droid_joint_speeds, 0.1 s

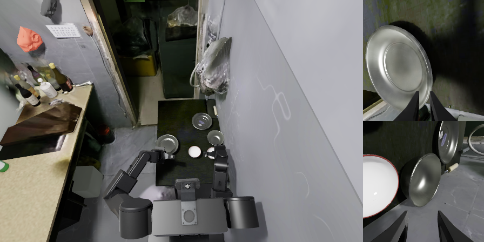R joints -9 -4 -6 -115 109 69 -19, 450 -229 117, 80 -2 -60, 60 -1 80, 33. L joints 28 -29 -36 97 1 -61 -50, 436 131 75, 44 -27 -85, -86 15 -49, 12. Camera -101 25 1278, 55 -2 -83, -4 -100 -1

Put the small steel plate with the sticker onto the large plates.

[-0.02, -0.03, 0.01, -0.02, 0.02, 0.06, 0.05, 0.74, -0.17, -0.36, 0.20, 0.32, 0.27, -0.06, -0.01, 0.70]
